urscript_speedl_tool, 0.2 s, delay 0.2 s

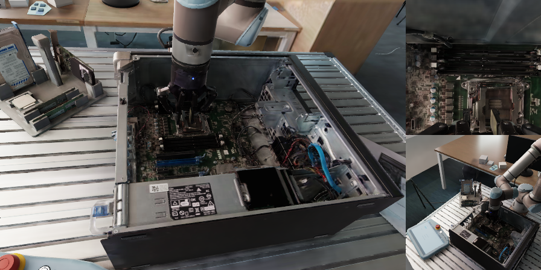R 12 430 433, 0 100 0, 98 0 19, 28. Camera 493, 10 75 66, 99 -13 0

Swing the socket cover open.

speedl(in_tool([0.001, 0.021, 0.013, 0.00, 0.00, 0.00]), a=5)
rq_move(173)
